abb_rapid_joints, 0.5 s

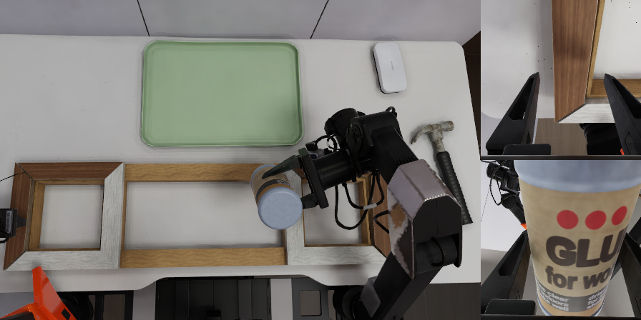R joints 14 115 -87 80 76 42, 238 -104 177, -32 92 -23, -81 -39 -43, 69. L joints 27 90 -63 58 -3 27, 195 415 83, 6 -1 -100, 1 -100 1, 57. Camera 146 1 873, 21 -6 -98, -2 -100 6
T_ROB_R: MoveAbsJ [13.5,115.4,-86.9,79.6,76.3,41.9], vmax, fine, tool0;
T_ROB_R: g_MoveTo 68.5;
T_ROB_L: MoveAbsJ [26.7,89.6,-62.8,58.0,-2.9,26.5], vmax, fine, tool0;
T_ROB_L: g_MoveTo 56.5;

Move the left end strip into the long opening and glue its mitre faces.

T_ROB_R: g_MoveTo 47.2;
T_ROB_L: MoveAbsJ [25.8,89.9,-54.3,48.8,-2.2,26.0], vmax, fine, tool0;
T_ROB_L: g_MoveTo 16.5;
